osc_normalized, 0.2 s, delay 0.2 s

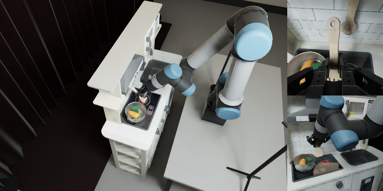R 457 182 130, 61 5 -79, 7 -100 0, 17. Camera 180 884 1077, 20 -58 -79, -94 -34 1

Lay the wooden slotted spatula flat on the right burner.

[-0.031, -0.055, -0.033, -0.003, 0.059, -0.010, 1.00]
